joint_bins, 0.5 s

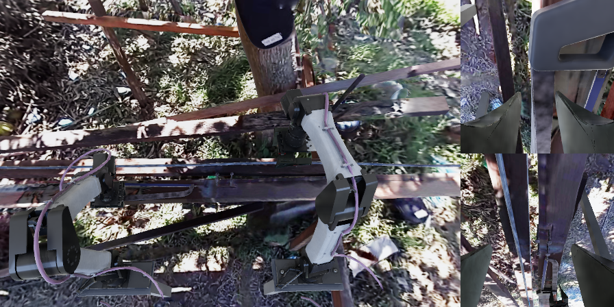R joints 11 106 108 -90 2 101, 340 -216 950, 4 -3 -100, -100 1 -4, 86. L joints 7 84 43 -39 -15 -87, 254 350 778, 14 28 -95, 98 7 16, 37. Camera -96 -25 1648, 53 -4 -84, -2 -100 3

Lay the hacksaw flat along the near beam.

128 128 128 128 128 128 255 143 114 181 64 131 143 228
